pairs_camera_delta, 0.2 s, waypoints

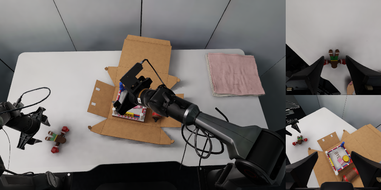R -66 -6 717, -54 -10 84, 64 -69 33, 99. L -411 152 791, 8 43 90, 30 -87 39, 63. Camera 859, 3 -41 -91

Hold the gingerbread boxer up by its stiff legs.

R: position x=+0 y=+0 z=+0 rotation rx=+0.0 ry=-0.1 rz=+0.1 grip=+1 | L: position x=+2 y=+4 z=+7 rotation rx=+0.1 ry=+0.1 rz=+0.1 grip=+1
